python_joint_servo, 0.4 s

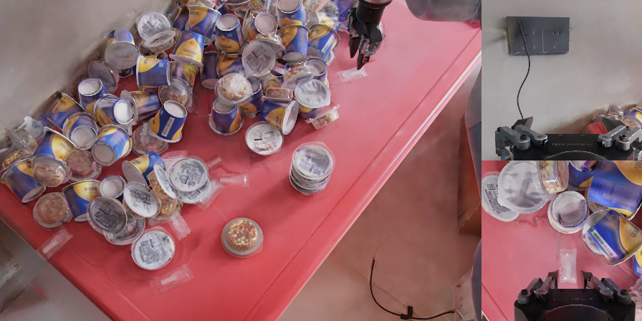R joints -127 -50 12 47 86 15 -56, 465 -655 45, 0 0 -100, 88 -48 0, 33. L joints 57 -44 -18 -131 -58 34 -33, 541 201 231, 94 -17 -28, -18 -98 0, 104. Camera 134 49 892, 35 -37 -86, -73 -69 0
right.servo_j([-2.224, -0.866, 0.211, 0.825, 1.504, 0.262, -0.971])
right.gripper.move(0.033)
left.servo_j([0.992, -0.772, -0.308, -2.290, -1.006, 0.587, -0.577])
left.gripper.move(0.104)

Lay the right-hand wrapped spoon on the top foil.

right.servo_j([-2.242, -0.864, 0.221, 0.822, 1.506, 0.263, -0.961])
right.gripper.move(0.032)
